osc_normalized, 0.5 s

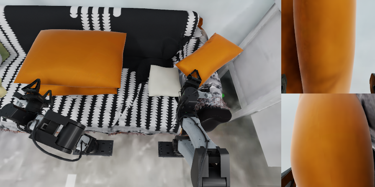R 337 -290 224, 93 -38 -3, -3 1 -100, 78. L 253 465 215, 100 -4 -7, 7 1 100, 97. Camera -93 -15 849, 46 -1 -89, 2 -100 2

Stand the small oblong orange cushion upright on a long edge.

[0.005, 0.005, 0.058, 0.000, 0.007, 0.004, 0.47, 0.000, 0.000, 0.000, 0.000, 0.000, 0.000, -0.99]
